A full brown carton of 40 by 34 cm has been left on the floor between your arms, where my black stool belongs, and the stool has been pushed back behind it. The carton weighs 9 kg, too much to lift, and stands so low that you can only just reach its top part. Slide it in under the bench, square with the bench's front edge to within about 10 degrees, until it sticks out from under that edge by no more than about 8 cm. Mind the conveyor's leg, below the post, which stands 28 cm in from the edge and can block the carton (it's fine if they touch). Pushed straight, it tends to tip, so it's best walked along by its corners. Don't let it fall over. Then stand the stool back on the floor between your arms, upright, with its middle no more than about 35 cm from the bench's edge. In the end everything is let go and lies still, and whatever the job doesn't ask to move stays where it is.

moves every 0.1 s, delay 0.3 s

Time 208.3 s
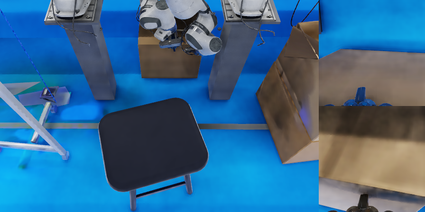C559 R547788520479575562597510521000e527627472 L522788520520597509402520500000e479625504

L497501497
Re502500495 L497501497
Re502500495 L497501497
L497501497
L497501498
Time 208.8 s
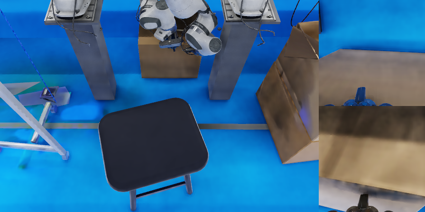C559 R547788520479575563597510520000e527627473 L521788520520598509402520500000e479625504

L498500498
hold
hold
hold
hold
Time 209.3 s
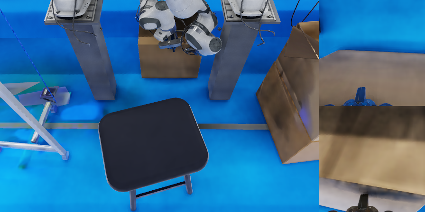C559 R547789520479575562597511520000e527627473 L521788519520598510402520500000e479625503

hold
hold
hold
hold
hold
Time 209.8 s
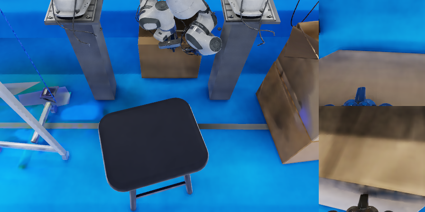C559 R547789520479576562597511520000e527627471 L520788519520598510402520500000e479625503

hold
hold
R495501500503502501500 L493505498501499501500
R490502499504504502500 L485510496501498503500
R484504499505505503500 L478514496502498504500
R480506499506504503500 L474518496502498504500
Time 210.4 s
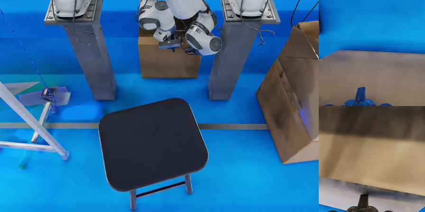C559 R547789520479576562597511520000e527627471 L520788519520597510402520500000e479625503

R485504505505502502500 L481513504502498504500
R492502512504501501500 L490507513502499502500
R500498518503500500500 L498498522
R503494523 L502492527
R505488531 L504485533
